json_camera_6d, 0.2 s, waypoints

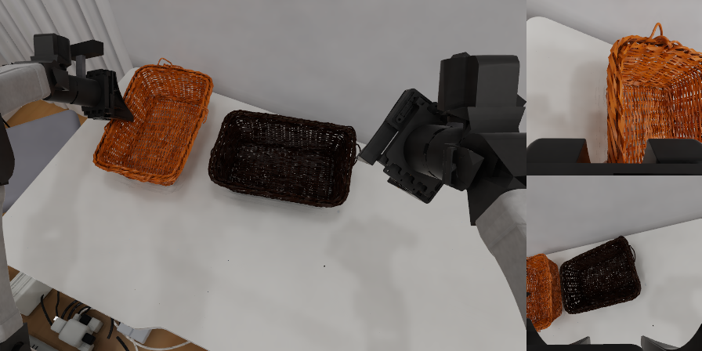R 160 -10 561, -8 -17 98, 82 55 16, 56. L -315 -131 924, 49 -3 87, 87 0 -49, 13. Camera 802, 0 -52 -85
{"right": {"position": [0.160, -0.010, 0.561], "rotation": [0.572, -0.815, -0.095, 0.817, 0.555, 0.158], "gripper": 0.056}, "left": {"position": [-0.315, -0.131, 0.924], "rotation": [-0.010, -1.000, -0.025, 0.871, 0.004, -0.491], "gripper": 0.013}}

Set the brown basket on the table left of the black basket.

{"right": {"position": [0.160, -0.010, 0.561], "rotation": [0.572, -0.815, -0.096, 0.817, 0.555, 0.159], "gripper": 0.056}, "left": {"position": [-0.320, -0.114, 0.941], "rotation": [-0.022, -1.000, 0.019, 0.869, -0.028, -0.493], "gripper": 0.000}}
